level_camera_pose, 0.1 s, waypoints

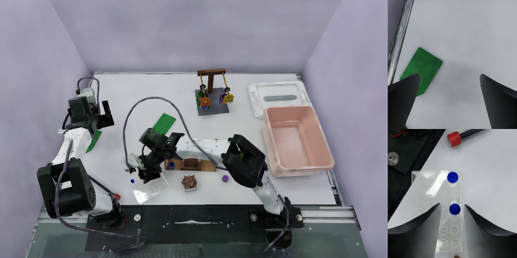R -196 882 315, -67 63 -39, -52 -2 85, 34. L -402 826 539, -21 64 74, 96 0 27, 92. Camera 948, 0 86 52, 100 0 0
R451720329433563461448498585034 L400706385479564574596500527092

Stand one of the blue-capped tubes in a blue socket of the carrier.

R450722329433564462450499587034
